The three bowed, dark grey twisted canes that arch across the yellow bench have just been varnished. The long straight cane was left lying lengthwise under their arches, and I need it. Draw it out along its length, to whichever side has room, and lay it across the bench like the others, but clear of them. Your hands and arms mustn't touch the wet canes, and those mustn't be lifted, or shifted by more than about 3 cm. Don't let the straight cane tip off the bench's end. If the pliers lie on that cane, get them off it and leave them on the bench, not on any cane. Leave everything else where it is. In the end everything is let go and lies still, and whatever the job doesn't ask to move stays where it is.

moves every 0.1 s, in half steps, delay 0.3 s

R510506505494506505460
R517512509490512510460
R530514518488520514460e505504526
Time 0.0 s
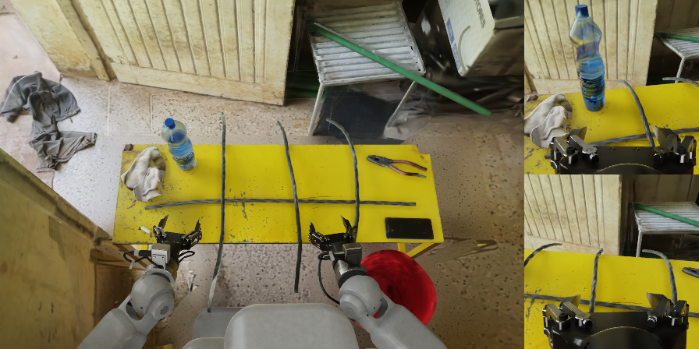C568 R547800334486558580599502516088e620760210 L447799335503560580600501495088e381765205

R535520520484524518468e511498536
R537522523482524516480
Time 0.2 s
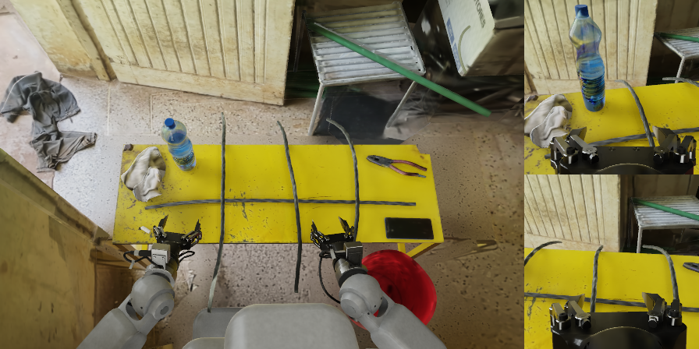C568 R547801334486560579599506513067e619761210 L447799335503560580600501495088e381765205

R539520524484526515491
R539520524484528515500e500508535
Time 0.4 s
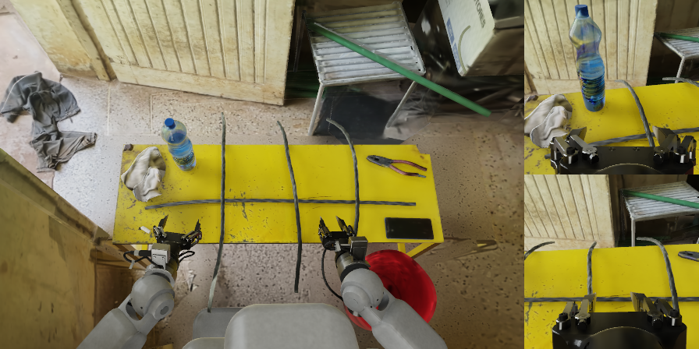C568 R550803336489564576599513504041e619762212 L447799335503560580600501495088e381765205

R537520523485528516500e512494543
R540522523485526514500
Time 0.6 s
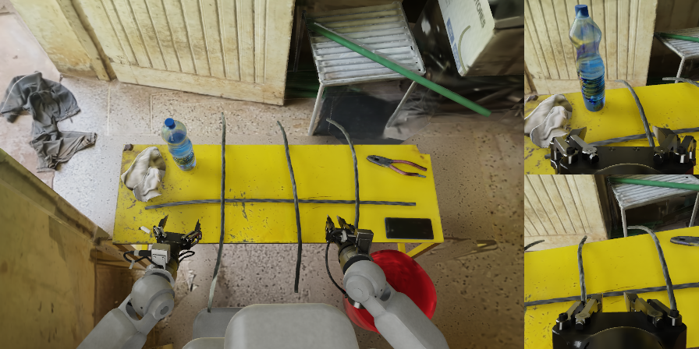C568 R554806338491568573598519494027e618764216 L447799335503560580600501495088e381765205

R539526521485528514500
R539522524485530514500e493514539
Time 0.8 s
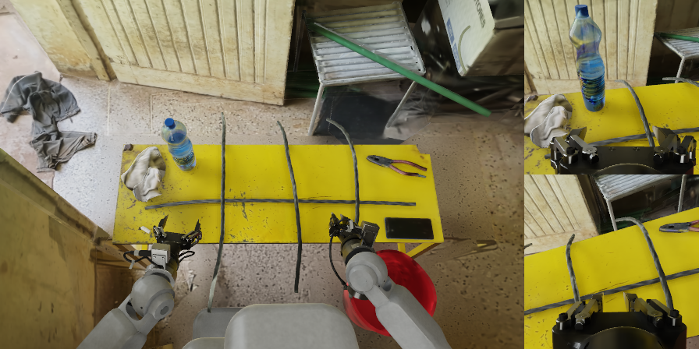C568 R557808340494572569595524483027e618765219 L447799335503560580600501495088e381765205

R537522523485530514500e497506544
R540522523485530511500
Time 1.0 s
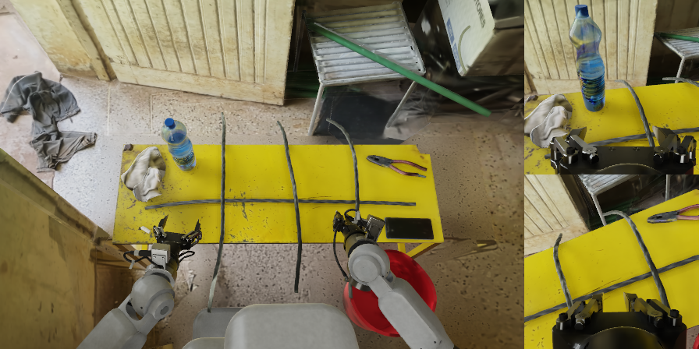C568 R560810341496575566593527475027e618766222 L447799335503560580600501495088e381765205

R535524520485532511500
R535524520487532509500
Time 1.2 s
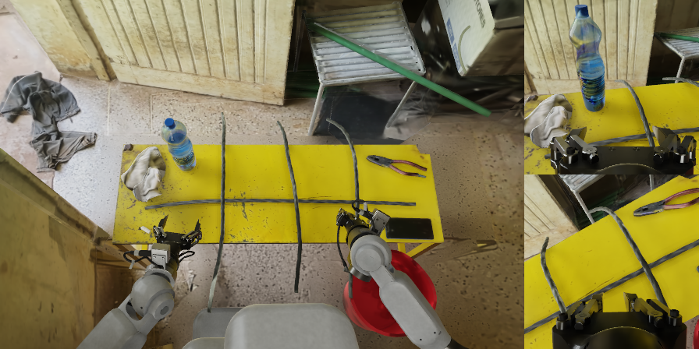C568 R563812343498579562588531463027e616768225 L447799335503560580600501495088e381765205

R535524520487532509500e494504544
R535526520487534509500e501494545
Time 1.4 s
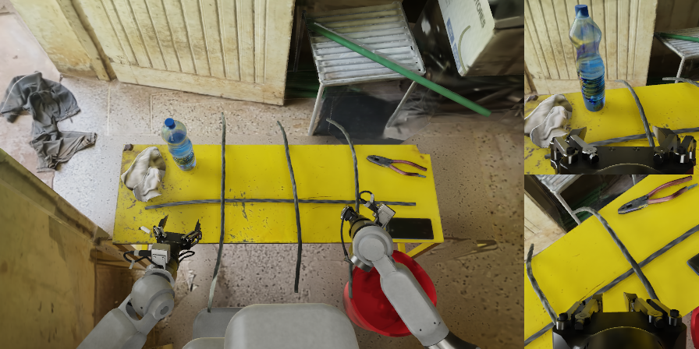C568 R569815346503583556580532449027e614770230 L447799335503560580600501495088e381765205

R539524521487532507500
R535526520488532508500
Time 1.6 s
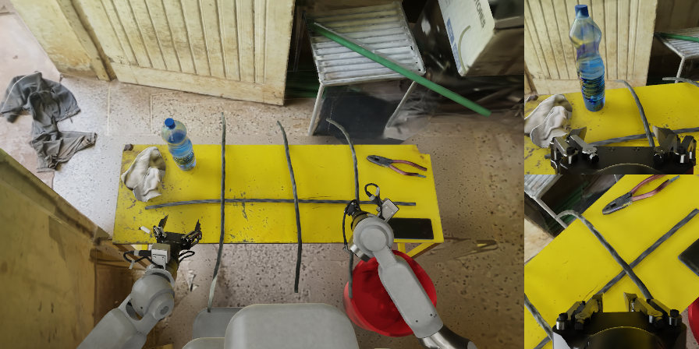C568 R572817348506585552572532439027e612773234 L447799335503560580600501495088e381765205

R535524520490534507500e494496544
R536524518488536505500e502486547
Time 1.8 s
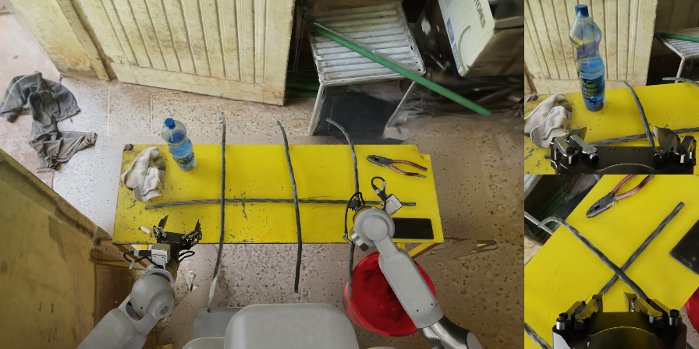C568 R576820350509588547563531429027e612772239 L447799335503560580600501495088e381765205

R540524520489534502500
R536526518490534504500
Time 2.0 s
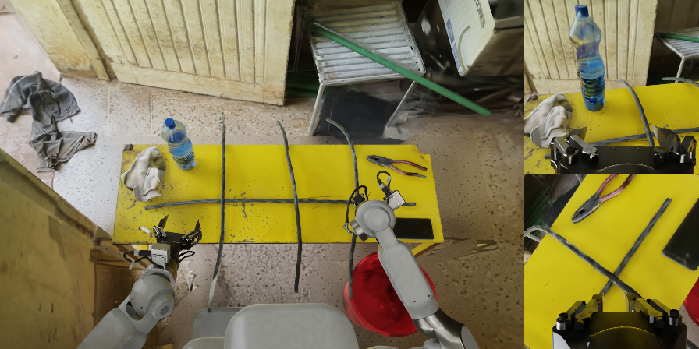C568 R579822352512590542553530421027e610773243 L447799335503560580600501495088e381765205

R535526517490534504500e512468549
R536524518490534501500e521456552
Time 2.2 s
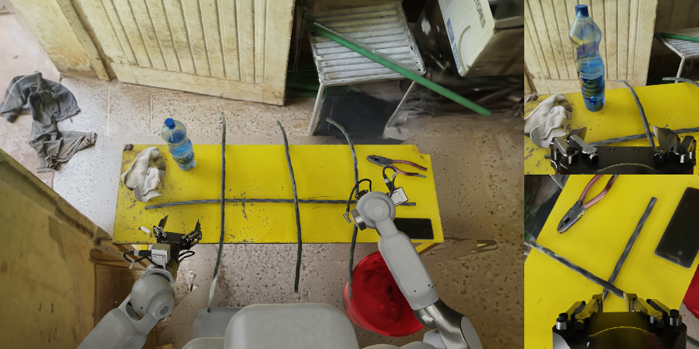C568 R582824354515591538544528415027e610772246 L447799335503560580600501495088e381765205

R539520518493530498500
R525516512496520498500
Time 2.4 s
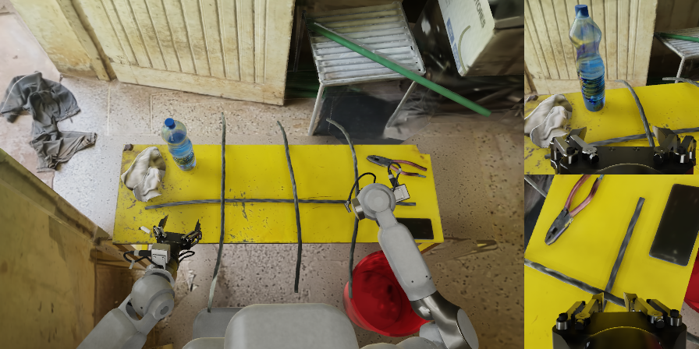C568 R586827356518593531530525408027e609771252 L447799335503560580600501495088e381765205

R518514508496518498500e506478527
R517512506496516498500e509472527
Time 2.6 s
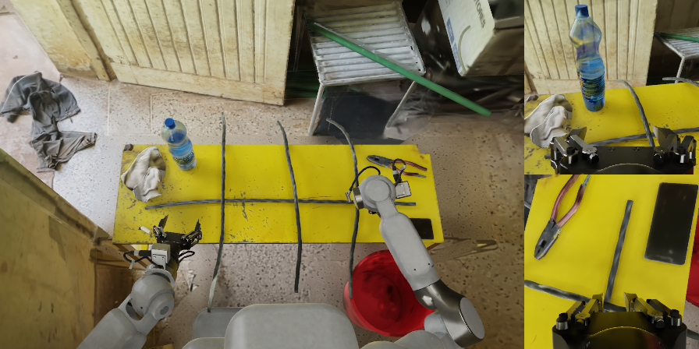C568 R590829358521594526518522404027e611767257 L447799335503560580600501495088e381765205

R521508508496514498500
R514508506497512500500
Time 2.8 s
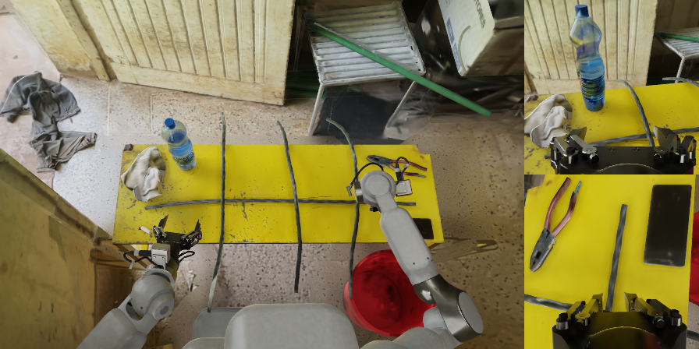C568 R592831359523595523511521403027e611766260 L447799335503560580600501495088e381765205

R508508503497510500500e508478517
R510508502497510500500e512472519
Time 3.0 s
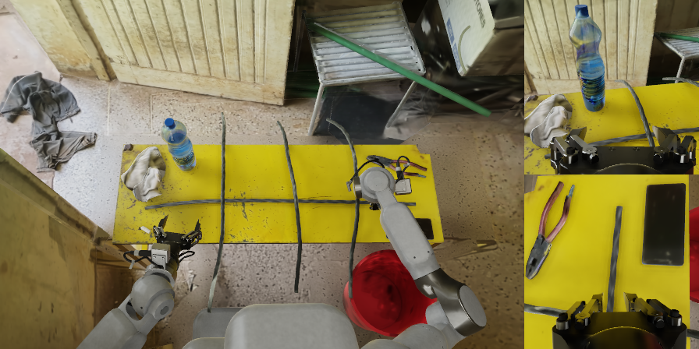C568 R594832360525595520506520402027e611764263 L447799335503560580600501495088e381765205

R518506508499510496500
R511506506499508499500
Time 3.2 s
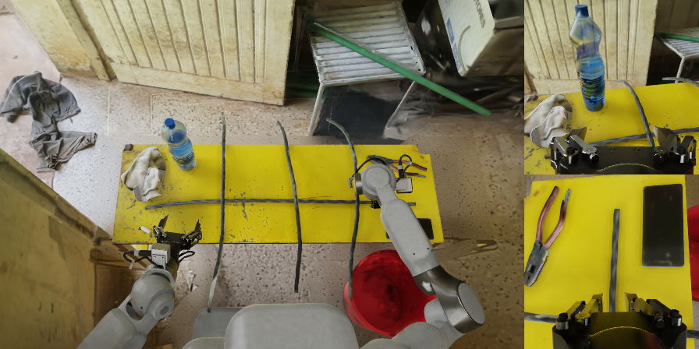C568 R595833361525595518502519402027e611763264 L447799335503560580600501495088e381765205

R501504501
R503502500e508486506
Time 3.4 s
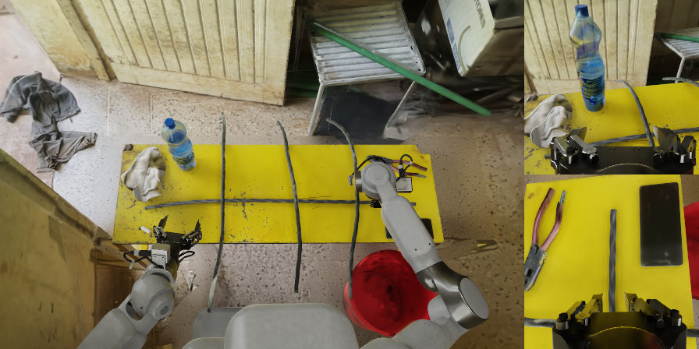C568 R596833361526595517498518402027e612761266 L447799335503560580600501495088e381765205

Re508486506
R506498500
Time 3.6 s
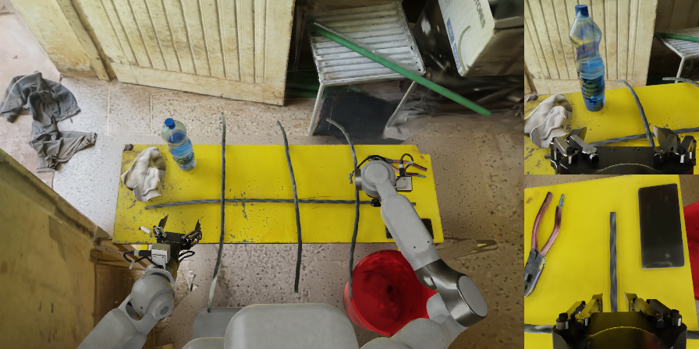C568 R597834362527595516496518402027e611760267 L447799335503560580600501495088e381765205

hold
hold
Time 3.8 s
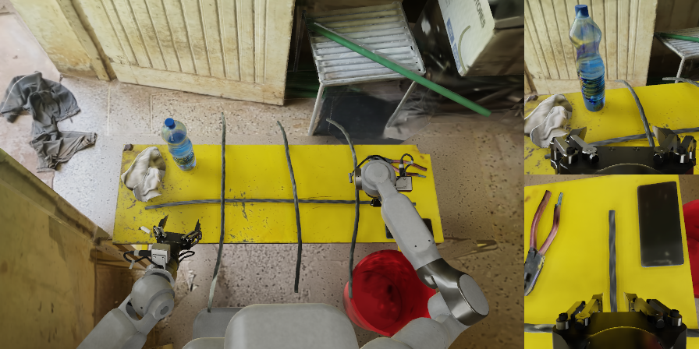C568 R596834361526595516496517402027e612759267 L447799335503560580600501495088e381765205

R507528502
R515556505
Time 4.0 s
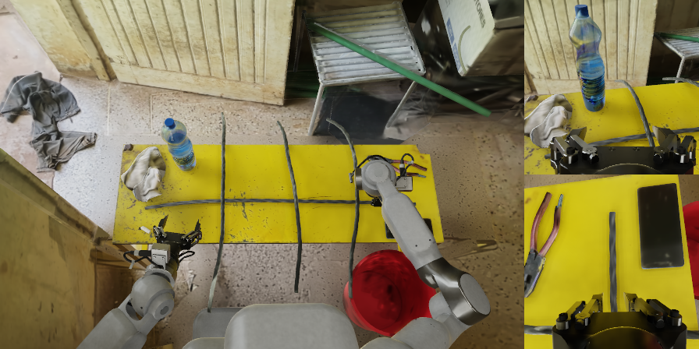C568 R597834362527595516496517402027e612759268 L447799335503560580600501495088e381765205

R517574501
R518574502e490508507
R513548499e497496508
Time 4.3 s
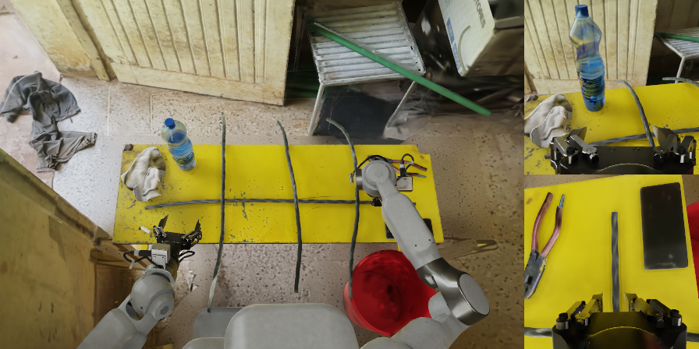C568 R598837363527595517496518402027e612760267 L447799335503560580600501495088e381765205

R514530501
R510528507
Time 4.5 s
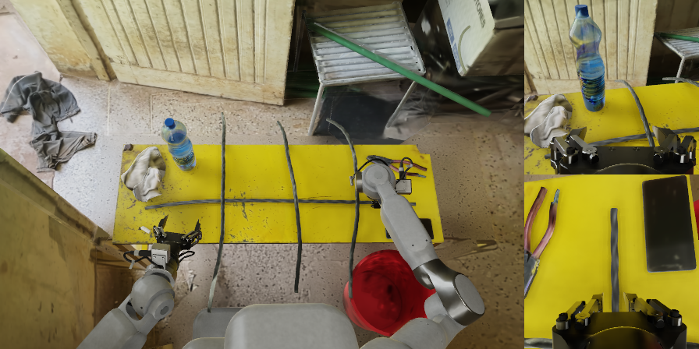C568 R600844363527595516496518402027e610761267 L447799335503560580600501495088e381765205

R504524502500502500473
R500512497499500499473
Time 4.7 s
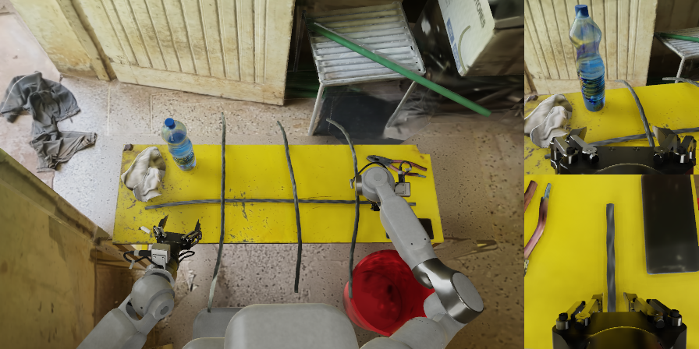C568 R601849363527595516496517402027e610761268 L447799335503560580600501495088e381765205

R500502500500500500484
R499502499500500500489
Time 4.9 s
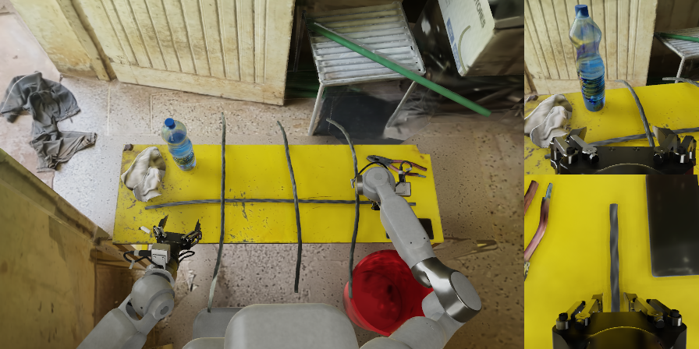C568 R602851364527595516496518402021e609762268 L447799335503560580600501495088e381765205

R499502499500500500489
R499502499500500500489
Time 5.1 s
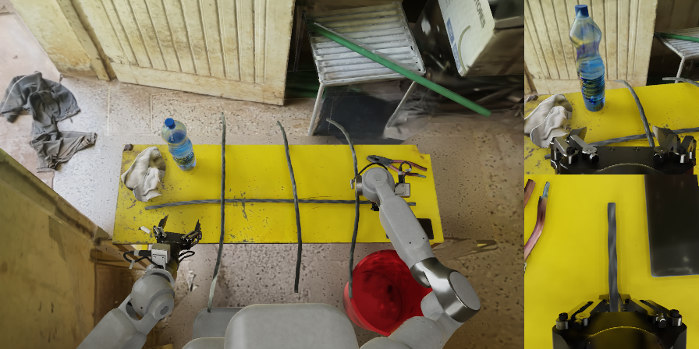C568 R602852364527595516495518402011e609762269 L447799335503560580600501495088e381765205

R523494495
R547488492503500497490
R570488493
R571492494504502499490e529476478
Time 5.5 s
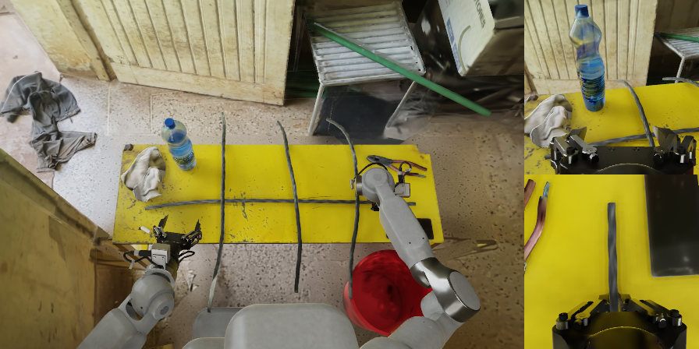C568 R602852364527595516496518402011e609762268 L447799335503560580600501495088e381765205

R567496493506504500490e528476480
R570498490
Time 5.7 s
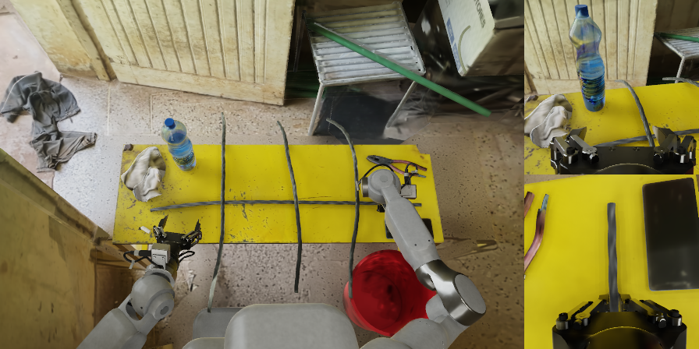C568 R608851363528594517496519402012e612760266 L447799335503560580600501495088e381765205

R570500490503502500490
R572496493504504499490
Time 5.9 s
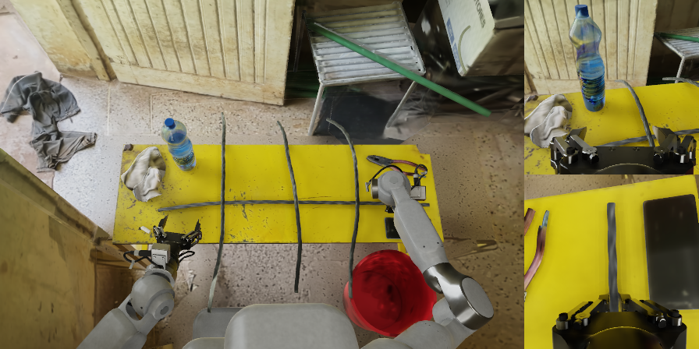C568 R615850362528594518495521402012e615758264 L447799335503560580600501495088e381765205

R574496492504504499490
R572496493506502500490
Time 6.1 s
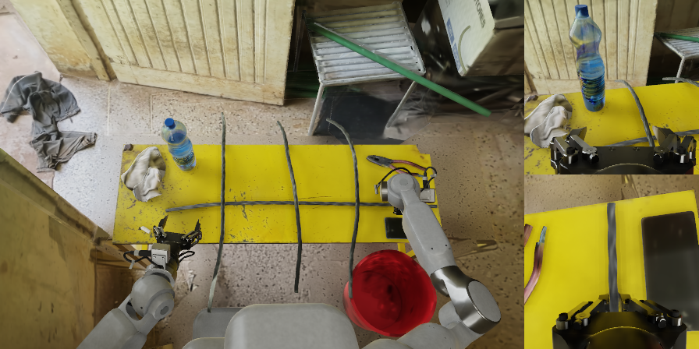C568 R621851361528594519495521402012e617756262 L447799335503560580600501495088e381765205

R574496492506504500490
R573496490504504499490
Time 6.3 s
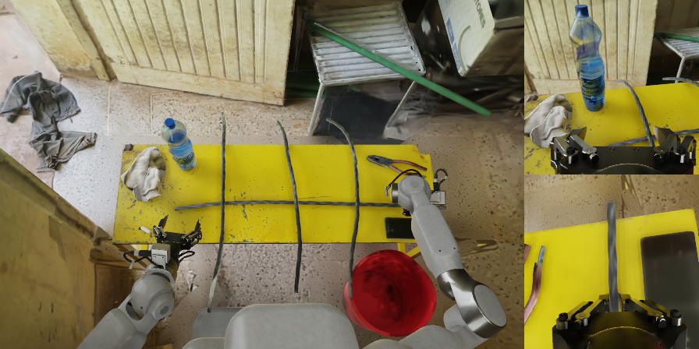C568 R629850360529594520494523403012e619755260 L447799335503560580600501495088e381765205

R573498490504504499490
R573498490
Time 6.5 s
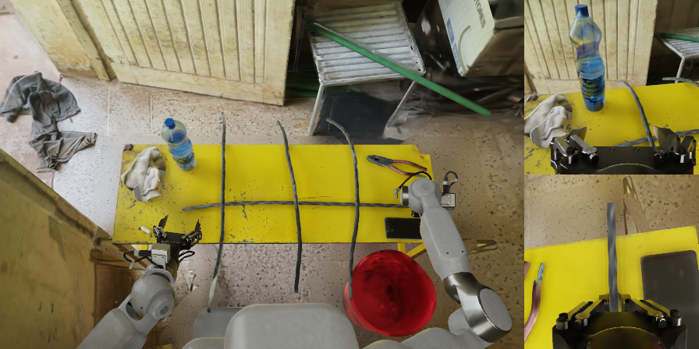C568 R636850359529593522493525403012e620754258 L447799335503560580600501495088e381765205

R574498492504504499490e502502487
R575496493506504500490e502506487
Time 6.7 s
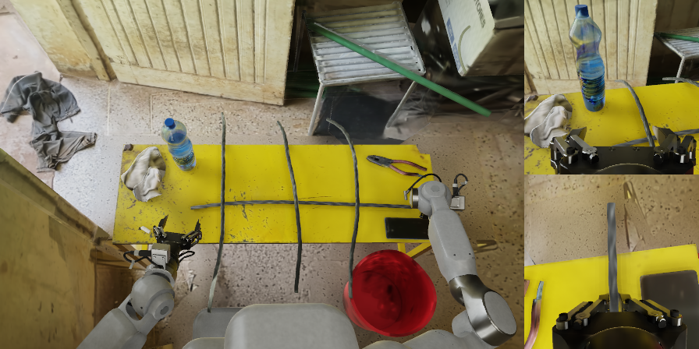C568 R641850359529593523493526404012e621753256 L447799335503560580600501495088e381765205

R573498490504504502490
R573498490504504499490
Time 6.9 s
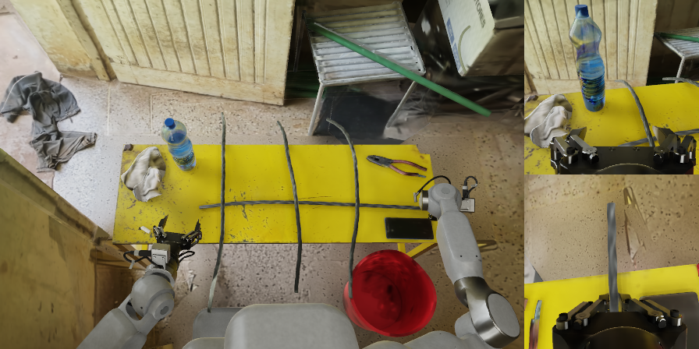C568 R650850357529593524492527404012e622752255 L447799335503560580600501495088e381765205

R575498490504506499490
R574496492504506499490
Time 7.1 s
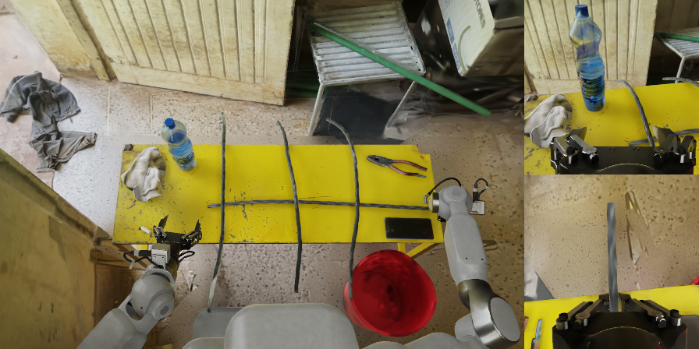C568 R655850357529592525491529405012e622753254 L447799335503560580600501495088e381765205

R577496492506504500490
R577496492506504500490
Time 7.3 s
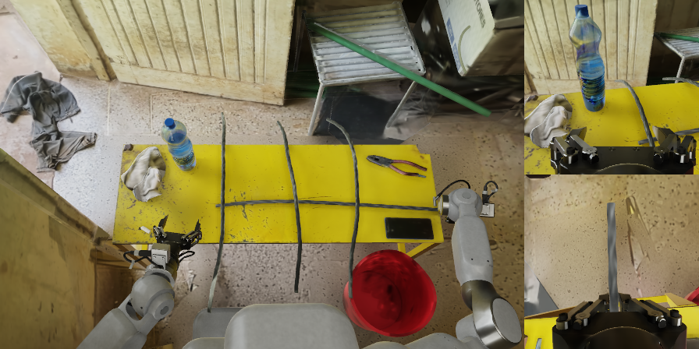C568 R662851356530592526490530405012e623752253 L447799335503560580600501495088e381765205

R567496490504506499490
R550500495
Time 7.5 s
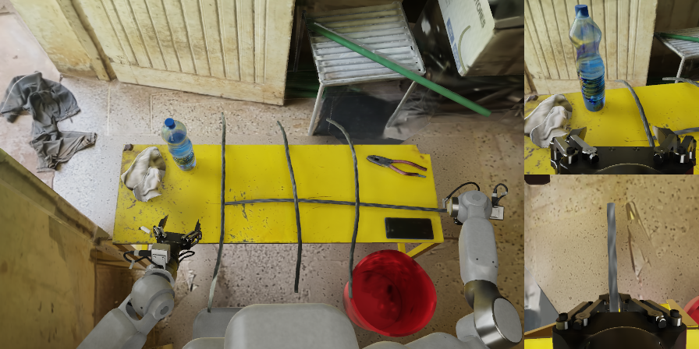C568 R670851355530591527489532406012e623752254 L447799335503560580600501495088e381765205

R538506497
R524504500501502501515
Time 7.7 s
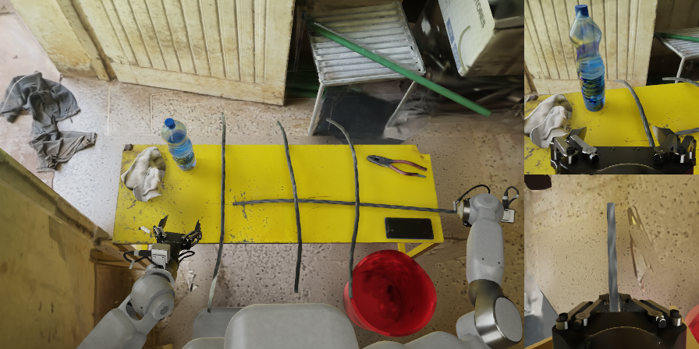C568 R678851354530591529488533407012e623751255 L447799335503560580600501495088e381765205

R510500499501502501515
R501498501501500501513
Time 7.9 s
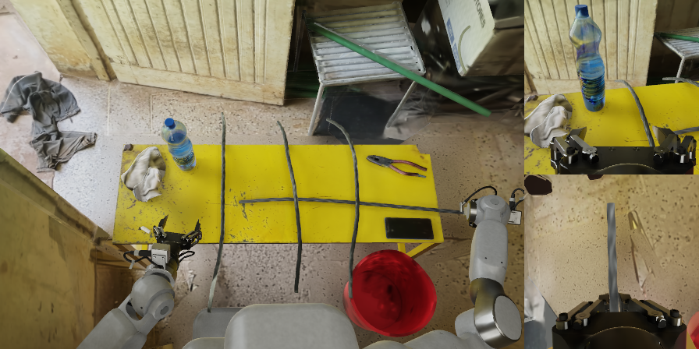C568 R682851353531591529487534407012e622751256 L447799335503560580600501495088e381765205

hold
hold
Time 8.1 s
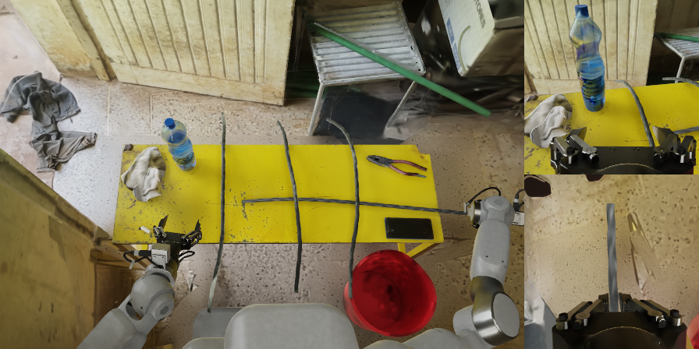C568 R684852353531591529487534407013e622752257 L447799335503560580600501495088e381765205

hold
hold
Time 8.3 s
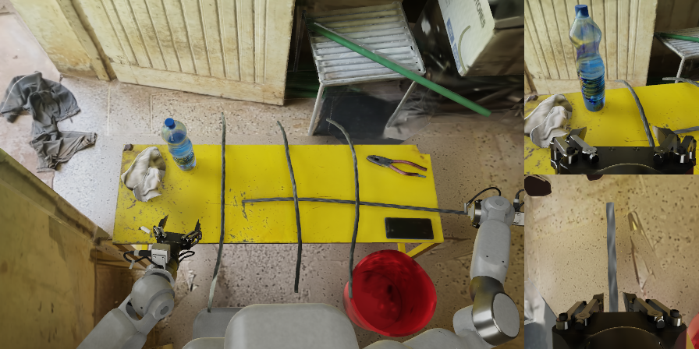C568 R684852353530591529487534407025e622752257 L447799335503560580600501495088e381765205

R489474494
R476452486
R449462498499498499500
R425486510496496498500e502510479
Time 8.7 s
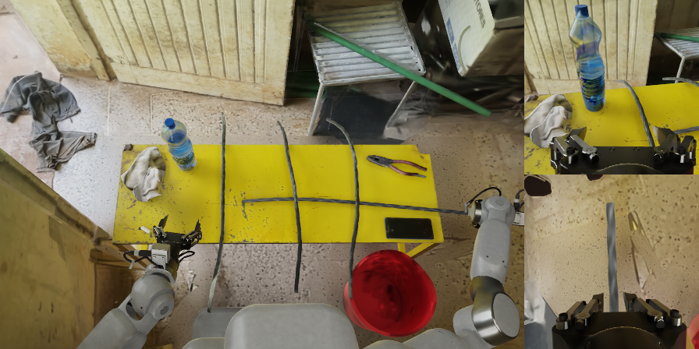C568 R684852353530591529486535407026e622752257 L447799335503560580600501495088e381765205

R415498514496496501500e495518488
R420496514497498503500
